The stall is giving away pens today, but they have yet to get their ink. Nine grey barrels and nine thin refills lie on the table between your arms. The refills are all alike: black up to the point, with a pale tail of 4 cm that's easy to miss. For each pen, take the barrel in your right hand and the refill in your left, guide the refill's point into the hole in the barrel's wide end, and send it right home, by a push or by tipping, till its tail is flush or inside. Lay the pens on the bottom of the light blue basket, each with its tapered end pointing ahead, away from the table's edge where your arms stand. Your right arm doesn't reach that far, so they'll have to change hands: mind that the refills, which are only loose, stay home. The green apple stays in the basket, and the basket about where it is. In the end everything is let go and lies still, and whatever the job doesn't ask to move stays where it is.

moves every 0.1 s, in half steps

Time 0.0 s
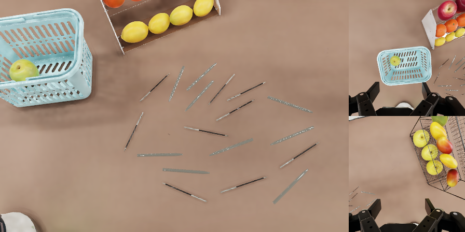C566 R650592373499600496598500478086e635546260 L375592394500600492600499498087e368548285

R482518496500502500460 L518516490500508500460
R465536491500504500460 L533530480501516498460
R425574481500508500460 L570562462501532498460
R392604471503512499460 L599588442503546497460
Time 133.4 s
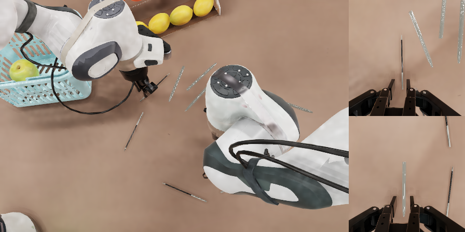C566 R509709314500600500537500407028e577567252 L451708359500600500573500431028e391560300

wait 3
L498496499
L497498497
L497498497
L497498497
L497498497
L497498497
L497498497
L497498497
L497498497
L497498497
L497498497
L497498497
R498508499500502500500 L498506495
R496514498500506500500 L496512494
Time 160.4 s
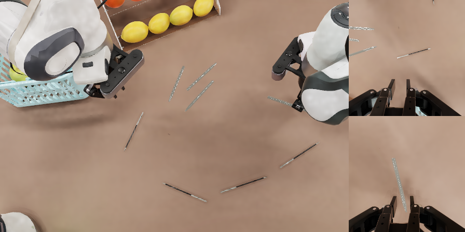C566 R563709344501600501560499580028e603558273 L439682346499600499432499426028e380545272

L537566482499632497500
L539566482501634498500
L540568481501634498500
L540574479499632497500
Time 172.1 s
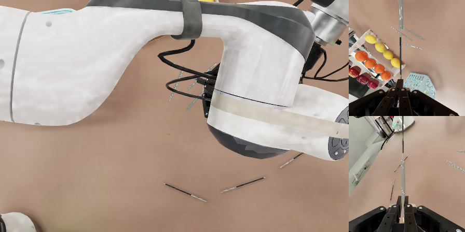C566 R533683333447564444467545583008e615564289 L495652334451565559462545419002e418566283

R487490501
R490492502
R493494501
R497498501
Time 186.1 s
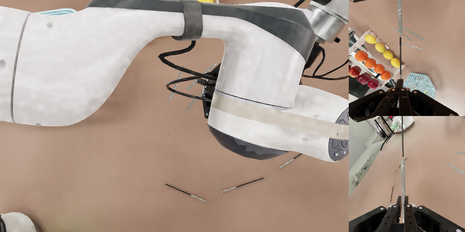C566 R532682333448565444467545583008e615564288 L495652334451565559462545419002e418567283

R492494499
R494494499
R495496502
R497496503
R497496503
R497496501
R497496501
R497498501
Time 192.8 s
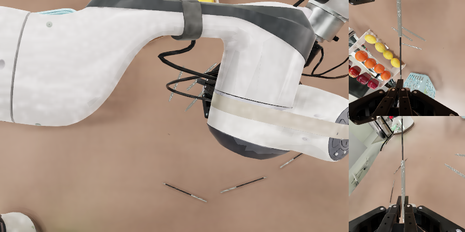C566 R531681334447565445467545583008e615564288 L495652334451565559463545419002e418567283

hold
hold
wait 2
R495496498
R490492498499500502492
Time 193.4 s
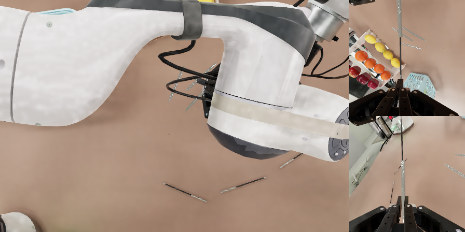C566 R531680333447565445468545583008e615564288 L495652334451565559463545419002e418567283

R481486498
R475482497498502504492
R466476498
R463472499
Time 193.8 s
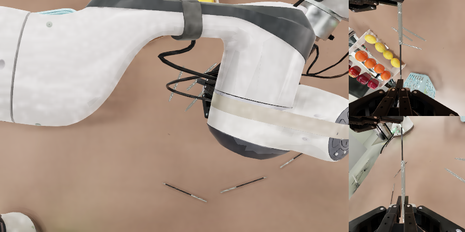C566 R528679333446564445468545583008e614564288 L495652334451565559463545419002e418567283

R461468500
R461466500
R463468499
R464468497
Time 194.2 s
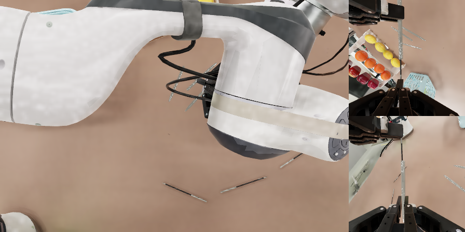C566 R521674334446564445468544584008e613563287 L495652334451565559463545419002e418567283

R468470499 L500500500500500500523
R469472497 L500500500500500500523
R466468498 L500500500500500500521
R462464496 L500500500500500500512
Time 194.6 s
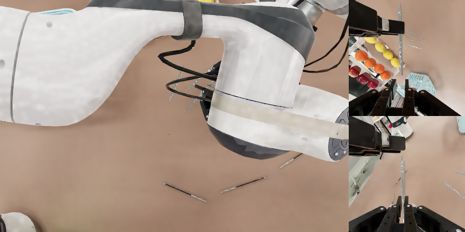C566 R517671334446564446468544584008e612563287 L495652334451565559463545419023e418567283

R460460497
R458458496
R461462498
R468468499
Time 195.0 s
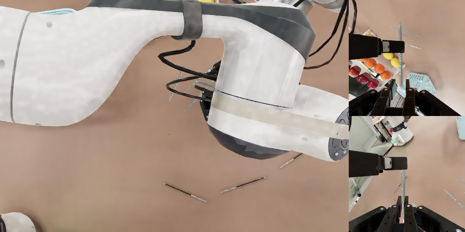C566 R510665334446564446468544584008e611563286 L495652334451565559463545419025e418567283

R478476499
R486484498
R495492498
R499496497
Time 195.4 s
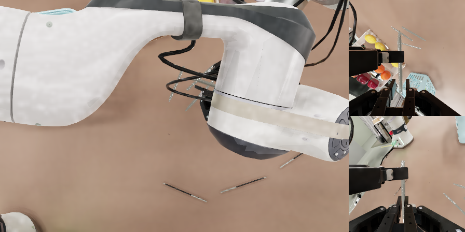C566 R507662334446564446468544584008e610563286 L495652334451565559463545419025e418567283

hold
hold
L500500500500500500475
R500500500 L500500500500500500475
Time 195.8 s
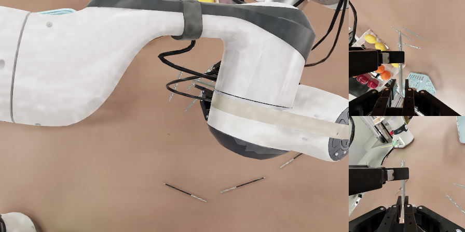C566 R507662333446564445468545584008e610563286 L495652334451565559462545419017e418567283

L500500500500500500478
R499500502 L500500500500500500487
L500500500500500500490
L500500500500500500490
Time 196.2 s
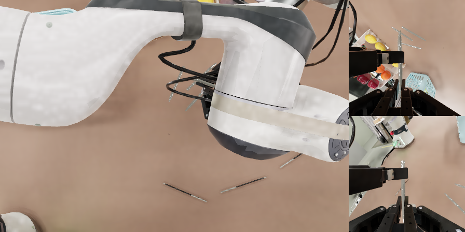C566 R507661333446564445468545583008e610563286 L495652334451565559462545419010e418566283

R497500501500500500521 L497500501500500500490
R497500503500500500521
R518498513500500500519 L477486503
R541498525500500500511 L459472503499498497490
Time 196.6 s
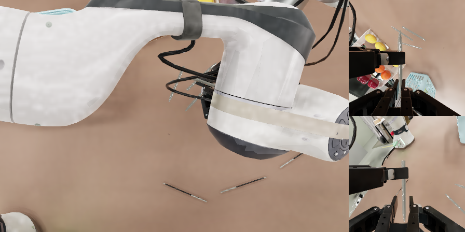C566 R507661333446563445468545583026e610563286 L495652334451565559462545419010e418566283

R519532550497514481500 L406462513497484479490
R489564572495528463500 L361458521495472458490
R444600580491544443500 L328478532489448433490
R404626582491556432500 L305494539487430417490
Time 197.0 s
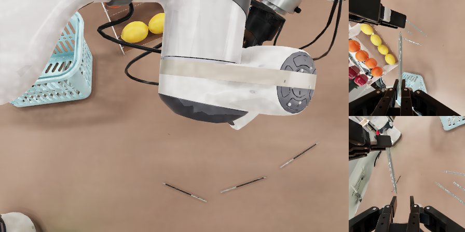C566 R508667342450570449490554584028e606568289 L480647339456576548485546412010e402555278

R396626569490568425500 L294510538486414415490
R407614561487580422500 L294520538487404417490
R430590552488590424500 L297526535488394424490
R451570550490596425500 L305530532488388431490
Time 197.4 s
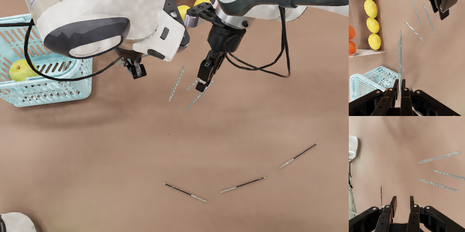C566 R495683348462583460543554572028e592579291 L450649348473594521543531415010e381544264

R469554545494602431500 L313530534489384442490
R478544538495604434500 L319530536487382450490
R484540530499608438500 L326530540489380462490
R488538526502610442500 L333530543487380470490
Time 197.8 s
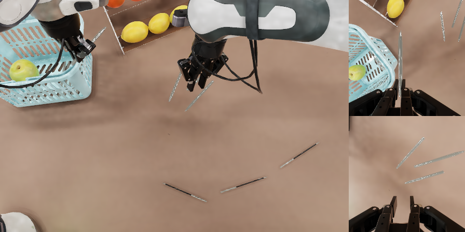C566 R491689350474592472588535534028e583582286 L419653355489599501588510453010e373543257

R493538521505612445500 L343526545488394479490
R494538519507614451500 L351524547488408483490
R496538518512616455500 L366518543490434489490
R498538519515618456500 L377514539493454492490
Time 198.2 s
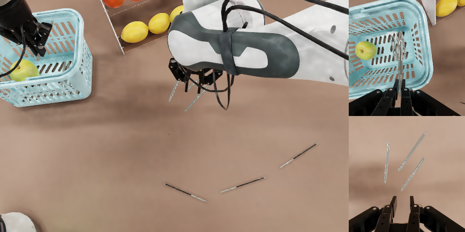C566 R489692350485597482598512485028e576584280 L396656361497600494600502490010e370543258

R500552520519616463500 L398538535494472495490
R497566521522616466500 L414560534495484496490
R502590521520584476500 L449602530497492497490
R503608521516554483500 L475638526
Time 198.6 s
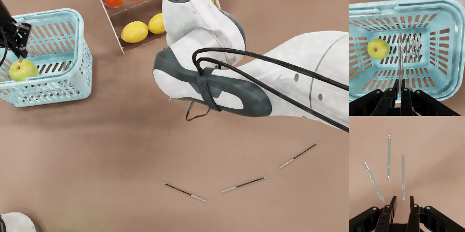C566 R487700350497600495574499433028e569589273 L380664365500600491600500503010e369543265

R507588523510528492500 L496664518
R510558526509514495500 L504674511
R508528526505508498500 L504674511
R506508520 L504668511
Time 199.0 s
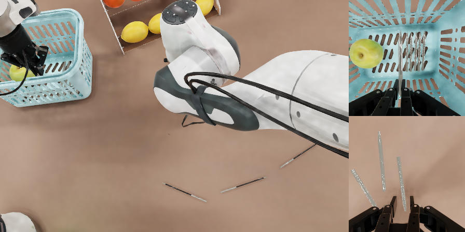C566 R487708351500600498568499427028e566595273 L380687365500600490600500503010e369547280

R504504515 L503642512
R508506512 L502616514
R509510509 L502586514
R507510508 L502566516
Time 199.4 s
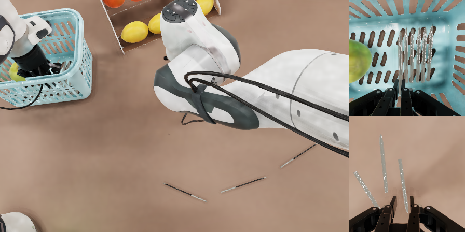C566 R488708352500600499567499426028e566595273 L380705364501599489600500502010e370552292

R505508504 L501540518
R500506500 L500524520
R497502497 L500512520
R497500497 L501506518
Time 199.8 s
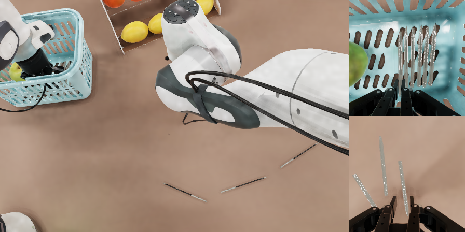C566 R488709353500600500567499426028e566596274 L380708365501599489600500502010e370553295

R499498497 L501506518
L502506516
L502506514
L500506509
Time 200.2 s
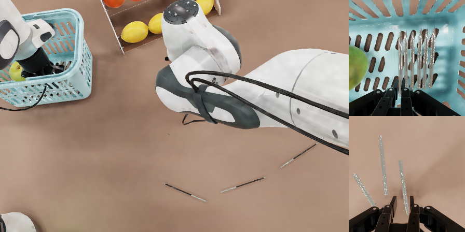C566 R488709353500600500567500426028e566596274 L380708366500600491600500502010e370554296

L502506505
hold
hold
hold
